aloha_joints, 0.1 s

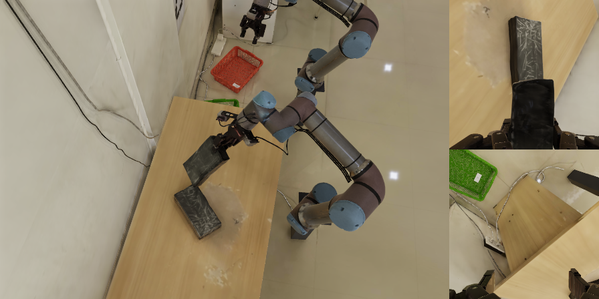R joints 66 -113 98 -75 -52 -60, 406 -267 929, 26 57 -78, -64 71 30, 88. L joints 49 -107 93 -91 -54 22, 495 359 966, 54 29 -79, 66 43 62, 49. Camera 429 1062 2343, 3 -45 -89, -100 -8 1
[0.850, -1.871, 1.624, -1.580, -0.948, 0.389, 0.55, 1.148, -1.973, 1.717, -1.312, -0.908, -1.051, 1.00]

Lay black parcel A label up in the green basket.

[0.936, -1.777, 1.422, -1.495, -1.457, 0.526, 0.09, 1.375, -1.771, 1.581, -1.185, -0.749, -1.270, 1.00]
